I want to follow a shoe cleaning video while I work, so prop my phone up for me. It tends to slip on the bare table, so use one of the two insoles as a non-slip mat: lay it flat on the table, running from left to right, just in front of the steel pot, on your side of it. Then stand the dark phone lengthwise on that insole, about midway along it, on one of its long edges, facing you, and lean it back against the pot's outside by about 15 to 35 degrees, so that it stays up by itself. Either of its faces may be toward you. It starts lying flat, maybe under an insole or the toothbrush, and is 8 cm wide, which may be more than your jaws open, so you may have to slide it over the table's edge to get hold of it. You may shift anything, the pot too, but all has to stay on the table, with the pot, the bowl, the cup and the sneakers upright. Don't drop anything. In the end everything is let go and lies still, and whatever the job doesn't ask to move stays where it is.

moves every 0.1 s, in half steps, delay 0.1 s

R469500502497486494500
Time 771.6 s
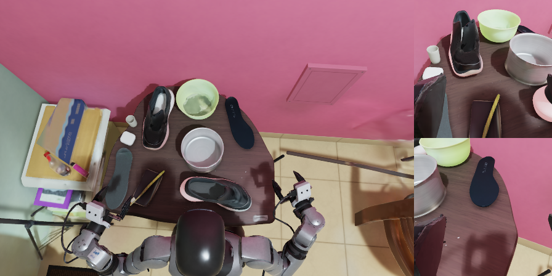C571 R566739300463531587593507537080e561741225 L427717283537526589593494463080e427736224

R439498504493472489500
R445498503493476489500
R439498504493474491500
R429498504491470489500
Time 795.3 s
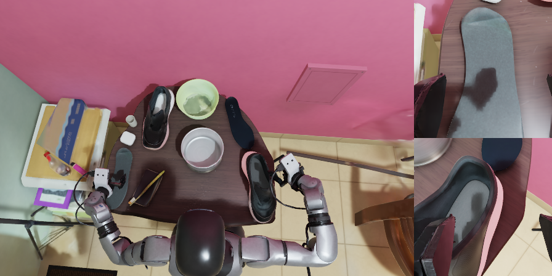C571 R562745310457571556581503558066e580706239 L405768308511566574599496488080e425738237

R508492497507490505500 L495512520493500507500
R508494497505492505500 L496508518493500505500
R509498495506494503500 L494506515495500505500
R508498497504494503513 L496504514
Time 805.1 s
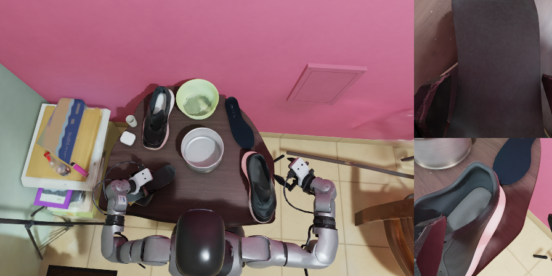C571 R565742309442560555570502571080e580710237 L444773301557577529546499411071e422733240

L534500487500524498490
L534500489500520498490
L536500491500518498490
L538498491500516498490
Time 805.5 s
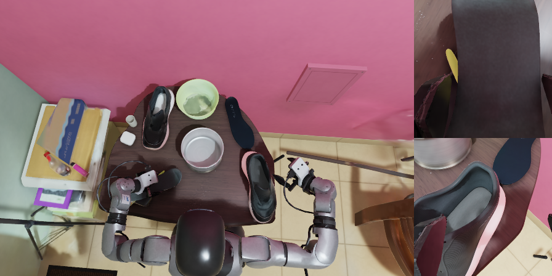C571 R565742309442560555570502571080e580710237 L450773299560577521534500406071e422734242

L538500489500516498490
L538500489498516498490
L538500489498516498490
L540502491498512498490
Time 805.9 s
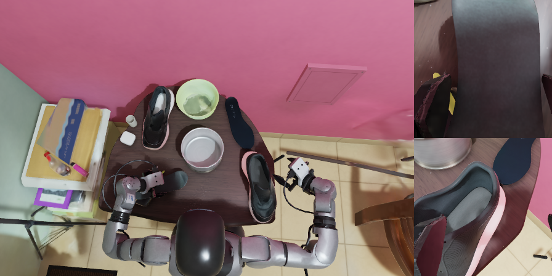C571 R565742309442560555570502571080e580710237 L456772298561578516525500403071e423734243

L539502493499508496490
L539502495499506496490
L539502495498506498490
L539502495
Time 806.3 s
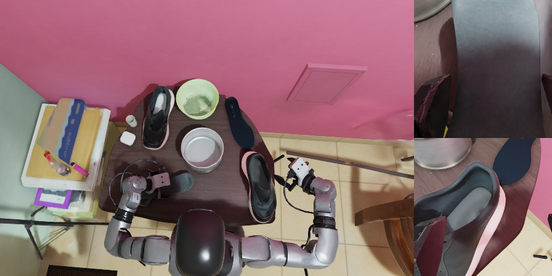C571 R565742309442560555570502571080e580710237 L461772297562577512519499402071e424735245

L541502496498504498490
L541500496498504498490
L537500495498506498490
L535502495
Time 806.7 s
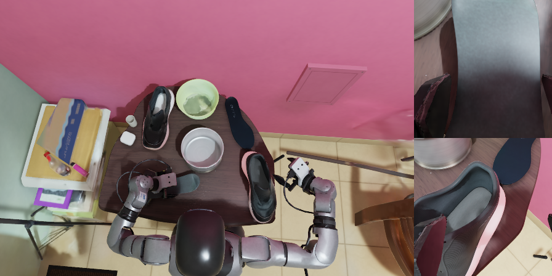C571 R565742309442560555570502571080e580710237 L468772297562578510516499401071e425737247

L537502497
L541502498501502496490
L541502498
L541502498
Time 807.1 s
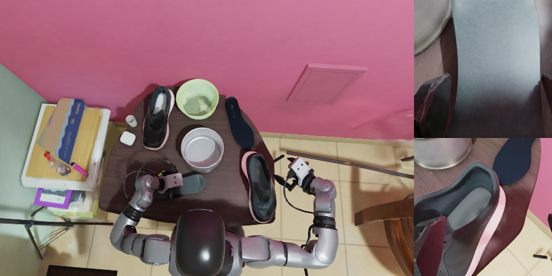C571 R565742309442560555570502571080e580710237 L473773297563577509515499401071e427738250

L541500498498504498490
L541500496
L537502495
L537504495
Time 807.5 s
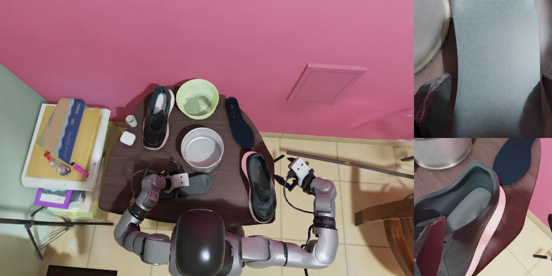C571 R565742309442560555570502571080e580710237 L479773297563577508513499401071e429740253

L537506497
L541506498500504498490
L539506497
L539506497
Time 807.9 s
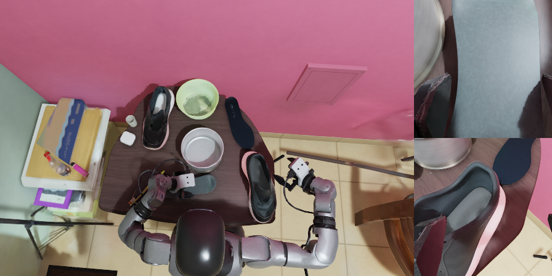C571 R565742309442560555570502571080e580710237 L484774297563577507513499401071e432742255

L535506497
L533504496
L531504498
L525502497
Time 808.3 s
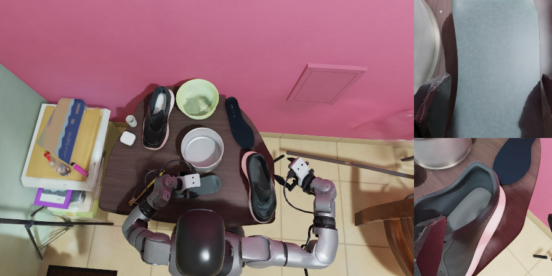C571 R565742309442560555570502571080e580710237 L489775297563578507512499401071e435743257

L521506497
L518508499
L520510499
L520510501
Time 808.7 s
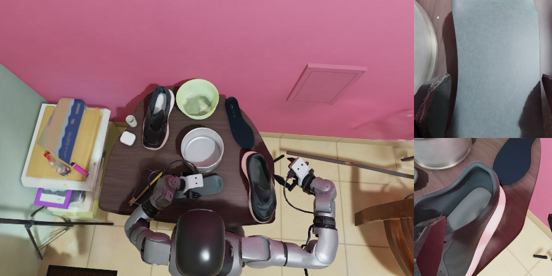C571 R565742309442560555570502571080e580710237 L491776296563578507512499401071e436744258

L518508500
L518506500
L518506499
L518506499
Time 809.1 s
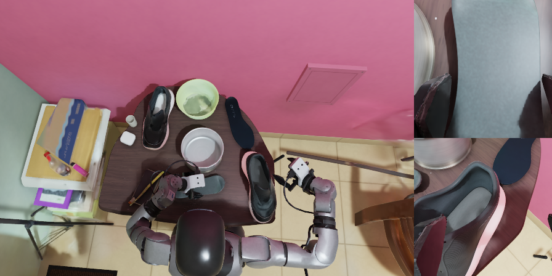C571 R565742309442560555570502571080e580710237 L493778297562578507513499401071e437745258

L518504499
L518504500
L520504499
L518506499
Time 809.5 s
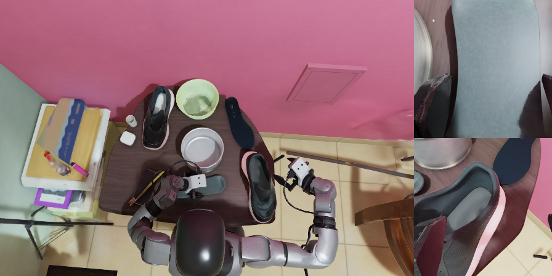C571 R565742309442560555570502571080e580710237 L494779297562578507513499401071e438745258

L518504499
L518504499
L520504499
L518504500
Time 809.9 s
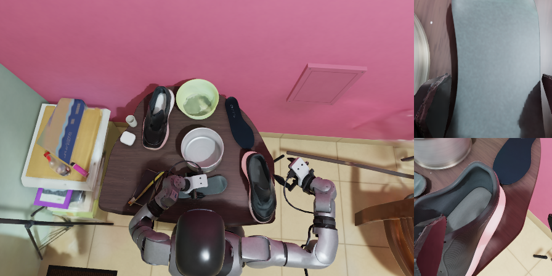C571 R565742309442560555570502571080e580710237 L495780297562578507513499401071e439746258

L516502498
L512500498
L512496498
L512496498
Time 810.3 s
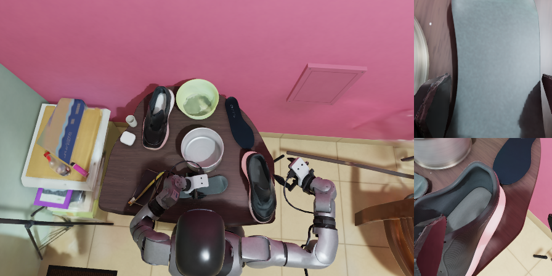C571 R565742309442560555570502571080e580710237 L496781297562578507513499401071e440746258

L512496498
L510498497
L504498499
hold
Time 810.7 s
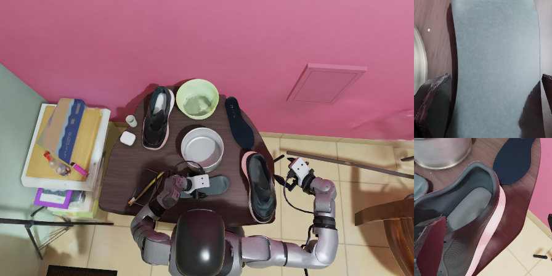C571 R565742309442560555570502571080e580710237 L497781297563577507512499401071e441747259

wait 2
L511504506
L521510511
L524516515
L515512510
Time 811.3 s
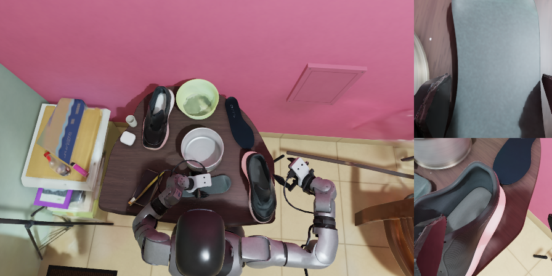C571 R565742309442560555570502571080e580710237 L500781298564577506511499401071e442747260

L507512507
L505512505
L504510503500502500508
L502504500
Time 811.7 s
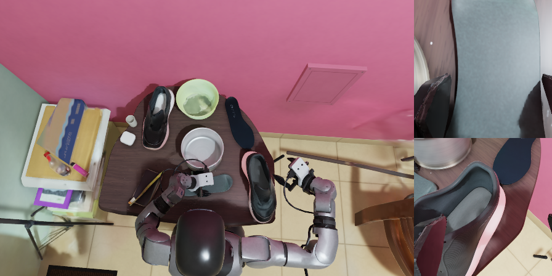C571 R565742309442560555570502571080e580710237 L501783299563577506512498401071e444747261

L500486498500502500514
L497472495500500500505
L459452486500492502500
L422442477500486502500
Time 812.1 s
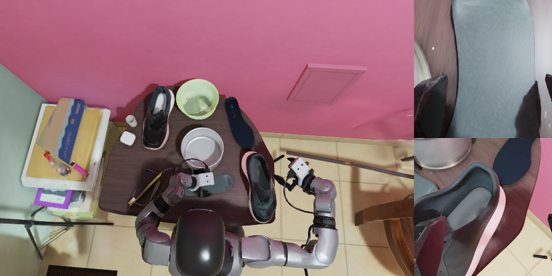C571 R565742309442560555570502571080e580710237 L500781299563577506511499401077e443747261

L424452481500484500494
L453466489500488498494
L470480498500488498500
L466490499498488500500
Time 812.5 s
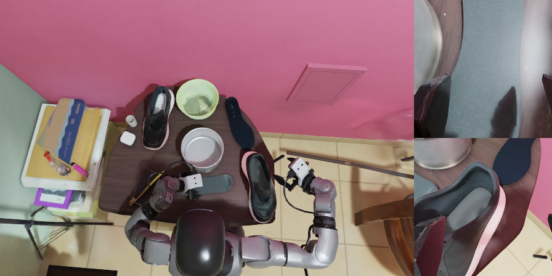C571 R565742309442560555570502571080e580710237 L489774297562578512519500402072e436744256

L464492497498488500500
L464492497498488500500
L464490497500488500500
L472492498500490500500
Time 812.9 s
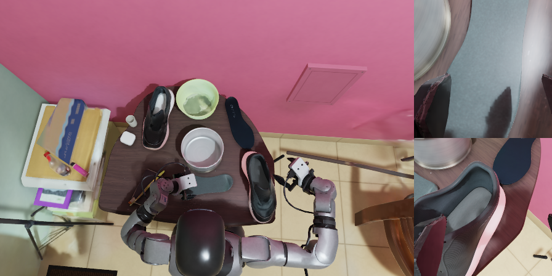C571 R565742309442560555570502571080e580710237 L484773296561578516526500403071e433744253

L470494500500490502492
L468494500498488502492
L462496499498486502495
L462496499498486502500
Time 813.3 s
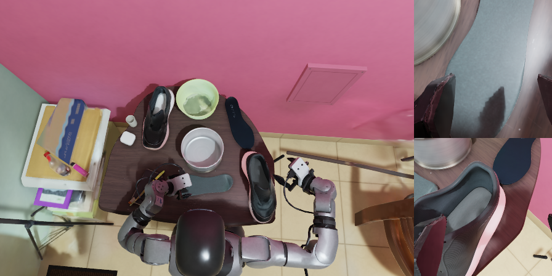C571 R565742309442560555570502571080e580710237 L479772296559578519531500405064e431743250

L462496501498486502500
L462494501498486502500
L464496499498486502500
L462496499500486502491
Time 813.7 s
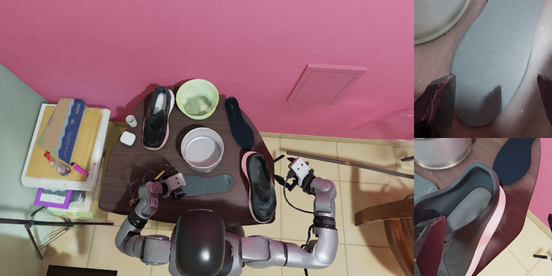C571 R565742309442560555570502571080e580710237 L473771296557579523539499408064e429742246

L462496501500486502491
L462496501500486502495
L462496501500488502500
L462498501498488502500
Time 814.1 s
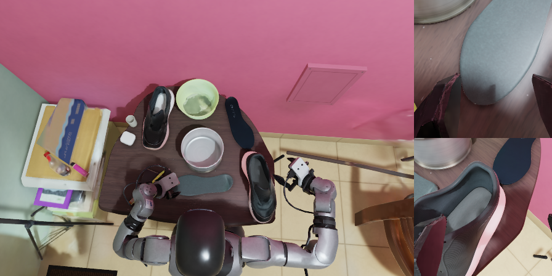C571 R565742309442560555570502571080e580710237 L467771296554579528546499411056e428741243

L459498502498488502500
L457500502498486502500
L468500500498488502500
L467500502500490502491
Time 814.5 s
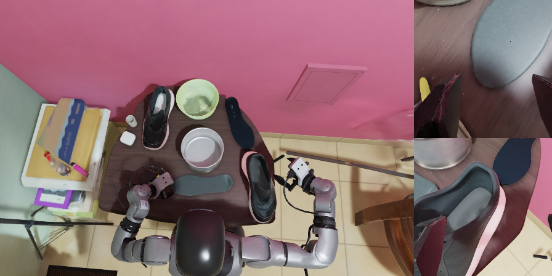C571 R565742309442560555570502571080e580710237 L461770297552579531552499415056e427740240

L465502501498490502491
L460506500497488504495
L457504502497488504500
L457504502498488502500
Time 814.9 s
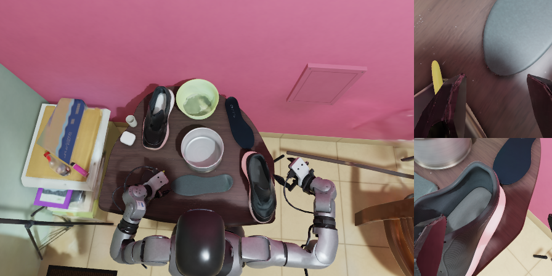C571 R565742309442560555570502571080e580710237 L456770297550580534557500418047e427740239

L457504504498488502500
L459504502498488502500
L464504501498490502500
L464504501498490502490
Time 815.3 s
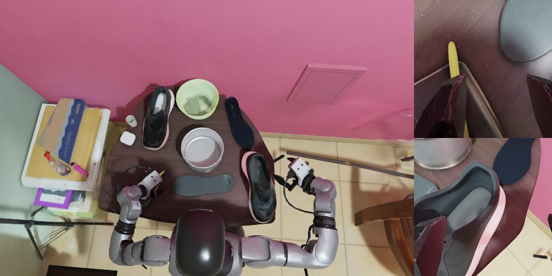C571 R565742309442560555570502571080e580710237 L451771298547580537562499421047e426739237

L465504501498492502490
L467506502498492502494
L472506500498494502500
L474504500498494502500
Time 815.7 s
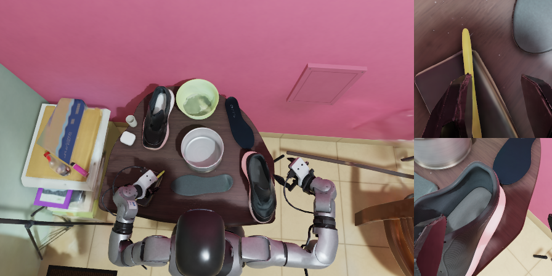C571 R565742309442560555570502571080e580710237 L446772299546580538565499424038e426739237

L474504498498494502500
L476504499498494502500
L478502499498494502500
L480502499498494502500
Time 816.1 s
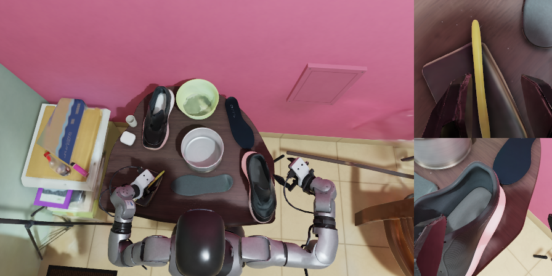C571 R565742309442560555570502571080e580710237 L443772299545580539567499426038e426738236

L480502499
L480502499
L480502497500496502500
L480500497
